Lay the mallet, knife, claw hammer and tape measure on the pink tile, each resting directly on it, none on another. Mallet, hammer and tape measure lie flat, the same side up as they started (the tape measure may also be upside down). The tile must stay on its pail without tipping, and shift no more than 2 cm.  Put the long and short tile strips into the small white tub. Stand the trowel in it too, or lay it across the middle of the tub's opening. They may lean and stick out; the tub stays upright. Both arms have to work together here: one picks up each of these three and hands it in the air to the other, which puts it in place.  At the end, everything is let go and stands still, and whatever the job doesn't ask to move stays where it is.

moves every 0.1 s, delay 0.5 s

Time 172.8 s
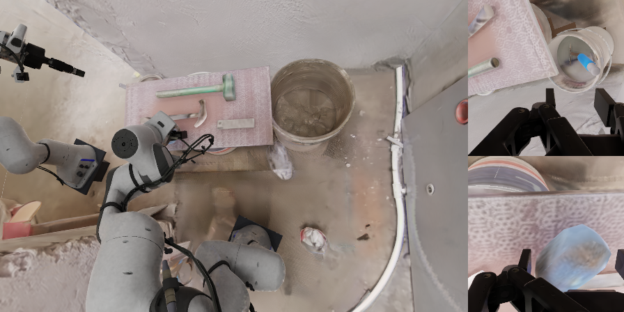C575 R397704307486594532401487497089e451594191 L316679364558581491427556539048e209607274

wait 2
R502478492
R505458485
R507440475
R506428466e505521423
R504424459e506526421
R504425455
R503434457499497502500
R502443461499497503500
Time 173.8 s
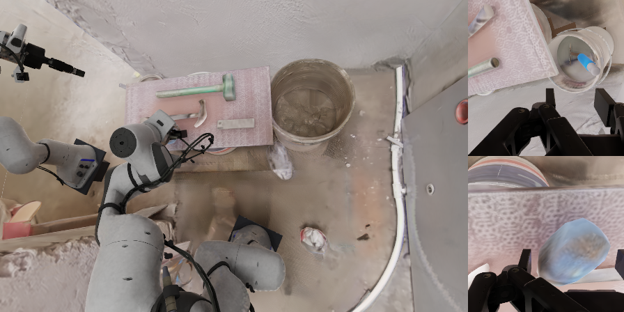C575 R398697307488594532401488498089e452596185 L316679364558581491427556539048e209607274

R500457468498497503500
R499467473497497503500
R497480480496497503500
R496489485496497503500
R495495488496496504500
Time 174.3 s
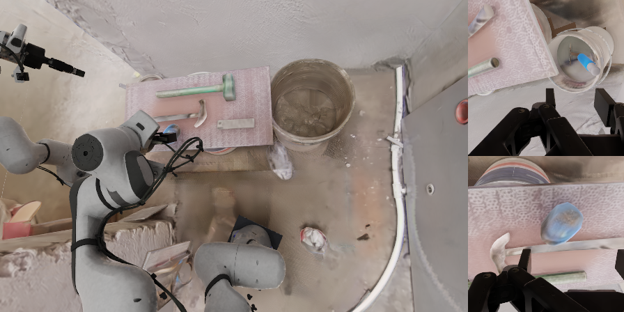C575 R401672296490593534401490499089e453602165 L316679364558581491427556539048e209607274

R494497489496496504500
R494498489496496503500
R493498489496496503500
R493497491497497503500
R495497494498498502500
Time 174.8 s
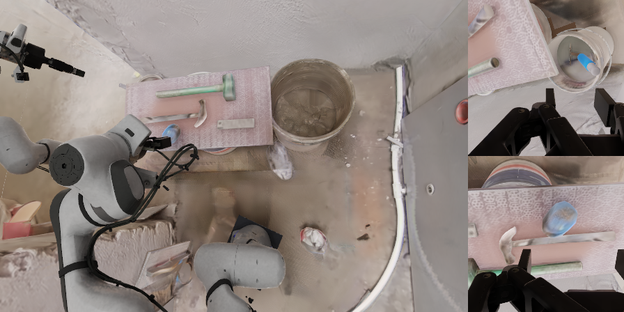C575 R402664292490593535401490499089e454606158 L316679364558581491427556539048e209607274

R498498497
hold
hold
hold
hold
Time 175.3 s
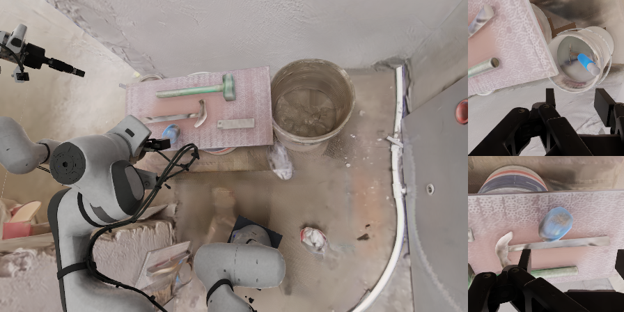C575 R401664290487594532401487497089e455606158 L316679364558581491427556539048e209607274

hold
hold
hold
hold
hold
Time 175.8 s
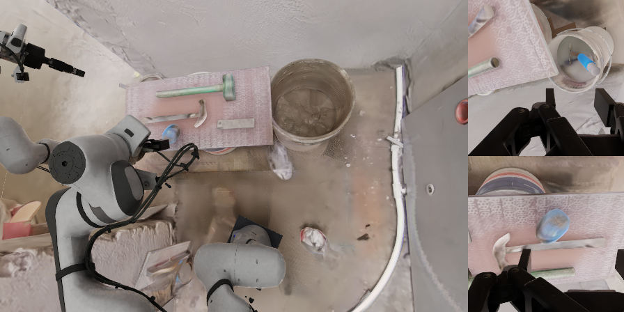C575 R400663289486594531401487496089e456606158 L316679364558581491427556539048e209607274

hold
hold
hold
hold
hold
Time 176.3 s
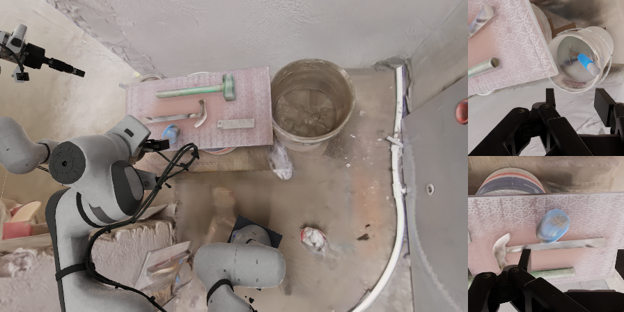C575 R400663289486594531401487496089e456606158 L316679364558581491427556539048e209607274

done
